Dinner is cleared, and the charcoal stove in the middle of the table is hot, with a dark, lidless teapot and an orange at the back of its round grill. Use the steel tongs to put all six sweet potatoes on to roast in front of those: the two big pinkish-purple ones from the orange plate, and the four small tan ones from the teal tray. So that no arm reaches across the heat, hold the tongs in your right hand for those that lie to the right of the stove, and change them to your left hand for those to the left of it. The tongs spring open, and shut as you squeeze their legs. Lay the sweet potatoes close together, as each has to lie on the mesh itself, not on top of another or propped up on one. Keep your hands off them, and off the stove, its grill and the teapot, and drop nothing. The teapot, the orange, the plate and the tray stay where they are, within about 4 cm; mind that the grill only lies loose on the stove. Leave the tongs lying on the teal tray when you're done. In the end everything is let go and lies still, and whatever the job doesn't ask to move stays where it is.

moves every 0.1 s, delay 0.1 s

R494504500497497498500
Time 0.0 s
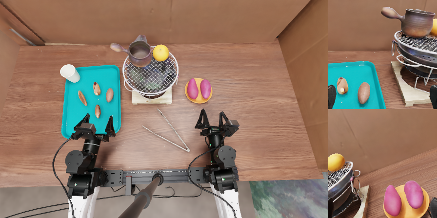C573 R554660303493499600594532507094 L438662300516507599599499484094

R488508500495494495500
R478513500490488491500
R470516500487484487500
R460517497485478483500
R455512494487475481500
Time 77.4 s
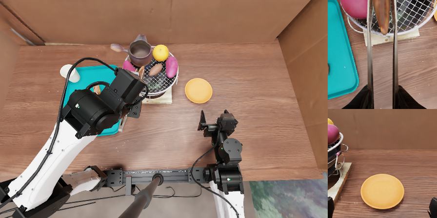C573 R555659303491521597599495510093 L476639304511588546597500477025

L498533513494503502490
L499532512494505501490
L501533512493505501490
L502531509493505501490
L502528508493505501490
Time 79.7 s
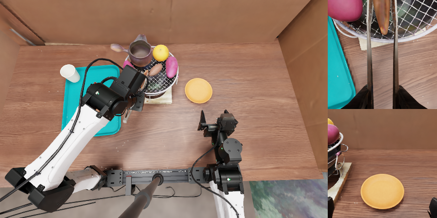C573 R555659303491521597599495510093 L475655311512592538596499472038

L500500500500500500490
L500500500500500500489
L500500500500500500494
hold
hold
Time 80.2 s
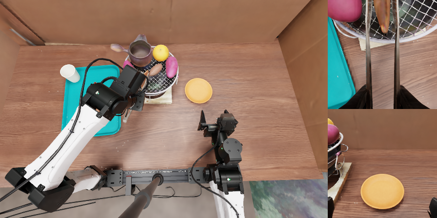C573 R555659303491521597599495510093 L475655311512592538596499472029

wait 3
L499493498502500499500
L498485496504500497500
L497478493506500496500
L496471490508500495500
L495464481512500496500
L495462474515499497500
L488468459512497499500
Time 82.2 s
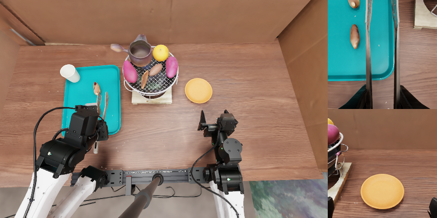C573 R555659303491521597599495510093 L435668288497586551600500507029

L469536495497499500500
L476529497498501500500
L481525497499502499500
L488518498500503499500
L492513498500503499500
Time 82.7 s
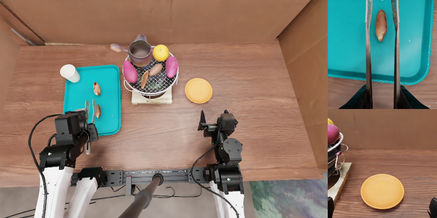C573 R555659303491521597599495510093 L422681287492588548599501515029

L499505499501503499500
L502501500501503499500
L503499500
L503499500
L503499500
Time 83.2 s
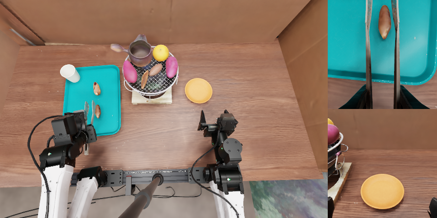C573 R555659303491521597599495510093 L421683287493588547599500513029

L503499500
L502499500
hold
hold
hold
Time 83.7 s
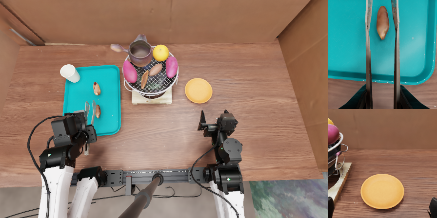C573 R555659303491521597599495510093 L421683287494588548599499513029

hold
hold
L500508501500500500510
L500516501499500500510
L500524499498501500505
L500526498
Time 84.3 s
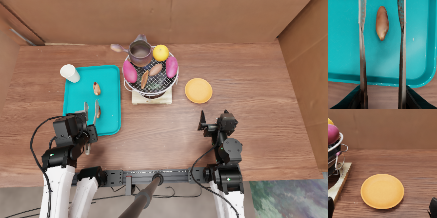C573 R555659303491521597599495510093 L421687287495587549599499512039

L500526498497501500500
L500525498497500500500
L499520499497500500500
L499518498497500500500
L499512498
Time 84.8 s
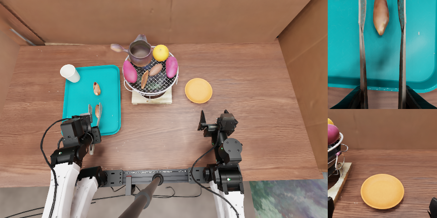C573 R555659303491521597599495510093 L421696288495587548599499511039

L499510498
L499506499
L499504499
L499502499
L499502499
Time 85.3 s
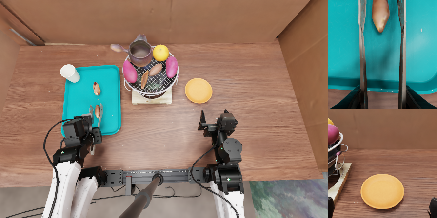C573 R555659303491521597599495510093 L421698287495588548599500511039

L499502499
L499502499
hold
hold
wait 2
L500500500500500500462
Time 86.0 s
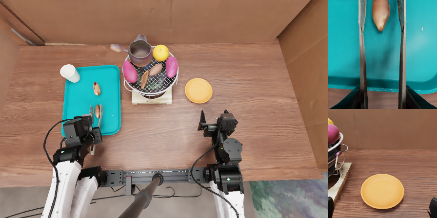C573 R555659303491521597599495510093 L421698287495588547599499511039

L500500500500500500462
L500500500500500500476
L500500500500500500476
L500500500500500500476
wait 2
L500496498505500501490
L500492496510500502490
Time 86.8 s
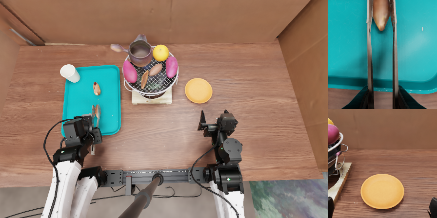C573 R555659303491521597599495510093 L421699287495588547599499511025

L502477494512500502490
L503460497511501502490
L515443501507504501490
L526423509506507501490
L539414513507509500490
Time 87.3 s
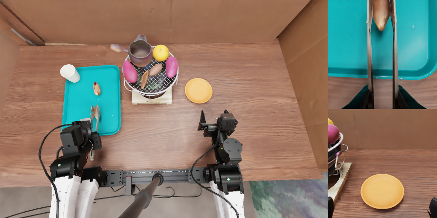C573 R555659303491521597599495510093 L427686283498585553600500504025

L543417512505508500490
L545423509502506500490
L545424510502505500490
L546423510504504499490
L546424510504504498490
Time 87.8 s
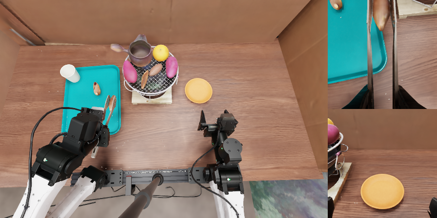C573 R555659303491521597599495510093 L449657284508587548598502480025

L544434513504505498490
L543445516504505497490
L540463518503506498490
L537474519502506498490
L531483519502506499490
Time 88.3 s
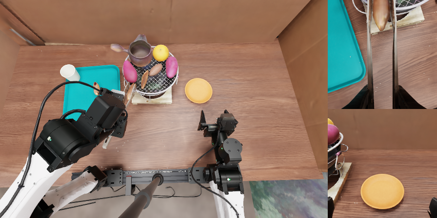C573 R555659303491521597599495510093 L468640291514588546595501469025

L529489518501507499490
L524491513501507498490
L522490511502507497490
L515488505503505497490
L510487502503504497490
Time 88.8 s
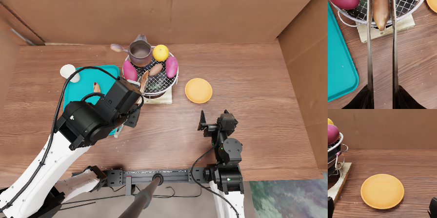C573 R555659303491521597599495510093 L475641297516589542593501464025

L507487500503503498490
L507487500503502498490
L506488500503502498490
L506489500503502498490
L503491500
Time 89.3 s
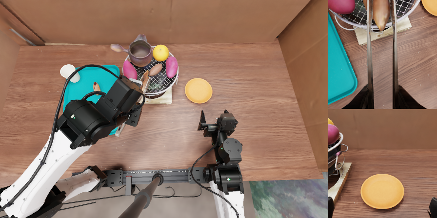C573 R555659303491521597599495510093 L477639297518588543593500462025

L502495500
L501497500
hold
hold
hold
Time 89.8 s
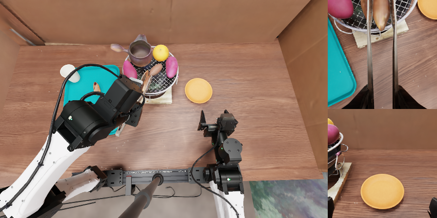C573 R555659303491521597599495510093 L478637297519588544592500461025

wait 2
L501508505499499500490
L503517510498499501490
L505527515497499501490
L505538516494500503490
L503542515492499504490
L502540514492499504490
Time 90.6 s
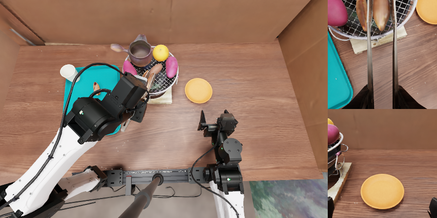C573 R555659303491521597599495510093 L481643303519587544592499461025

L501534511493499503490
L499530509494500502490
L498525505495500501490
L497522503495499502490
L496518501495499502490
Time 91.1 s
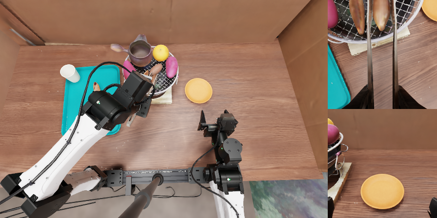C573 R555659303491521597599495510093 L483650306518589542592499461025

L496516501496499501490
L496514500496499501490
L495513499496499501490
L495513499496499501490
L495513499496499501490
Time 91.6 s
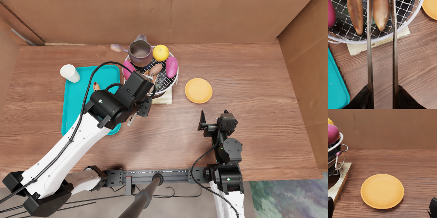C573 R555659303491521597599495510093 L483652307518590540592499461025

L496510499497499501490
L498506499
L499504500
L500502500
hold
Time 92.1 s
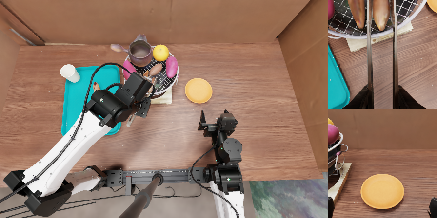C573 R555659303491521597599495510093 L482654306517591538592499461025

hold
hold
L500500501500500500514
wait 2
L500500500500500500489
L500500500500500500489
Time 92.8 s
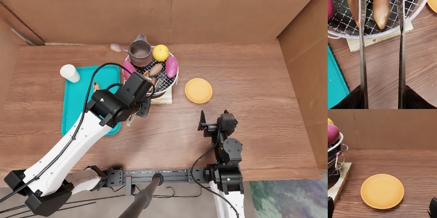C573 R555659303491521597599495510093 L482654306517591538592499462034

L500500500500500500494
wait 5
L499492498502500498500
L497486496504500497500
L496479494506500496500
L495472491508500495500
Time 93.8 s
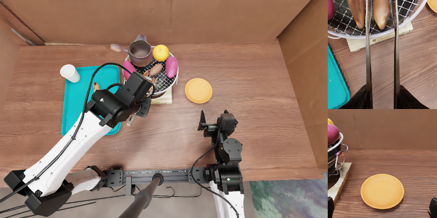C573 R555659303491521597599495510094 L482653306518590539592499462029

L493466485511500495500
L491464480513499496500
L476464482512493498500
L462467487509487500500
L445477497504479501500
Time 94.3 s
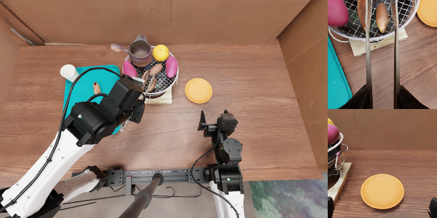C573 R555659303491521597599495510094 L476642300520585549593499463029

L436481507503475500500
L435492514503474499500
L439502514504476499500
L446525515502480500500
L451544516500483500500
